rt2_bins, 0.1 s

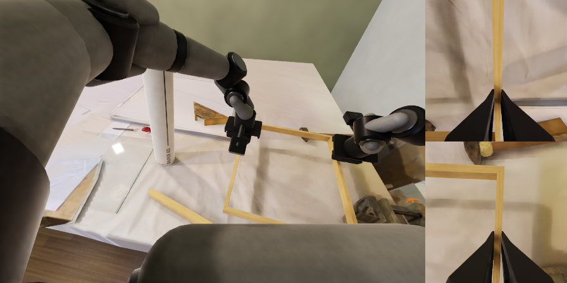R 405 -336 80, 41 -11 -91, -25 -97 1, 9. L 448 -38 81, 0 -1 -100, 29 96 -1, 9. Base. Camera 62 58 495, 70 -1 -71, 0 -100 1

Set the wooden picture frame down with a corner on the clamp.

0 128 128 128 128 128 128 255 128 128 128 128 128 128 255 128 128 128
